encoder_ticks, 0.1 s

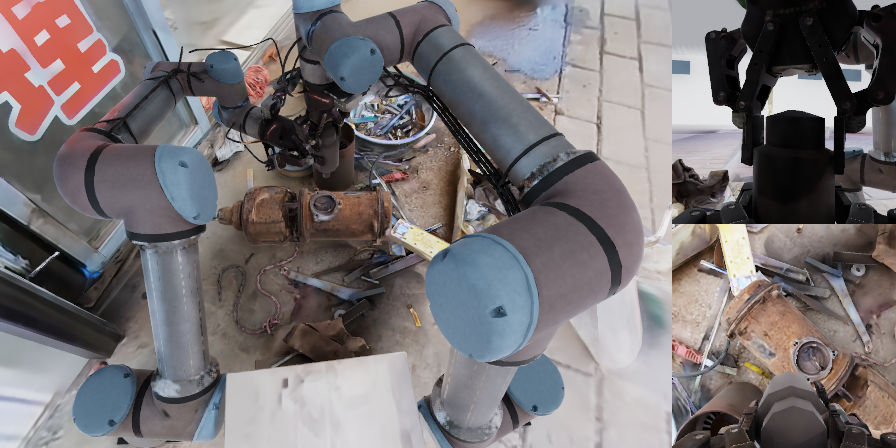R joints 113 -75 72 -86 -90 -16, 499 -28 324, -1 -1 -100, -64 77 0, 59. L joints -95 -130 -65 -167 27 2, 495 -35 287, -53 -85 1, -85 53 1, 62. Camera -88 -36 924, 52 -1 -85, -4 -100 -2
3332,1195,2866,1069,1024,1863,59,965,565,1309,150,2352,2073,62

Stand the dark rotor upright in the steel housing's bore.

3333,1197,2862,1073,1020,1865,19,967,567,1307,150,2354,2073,88
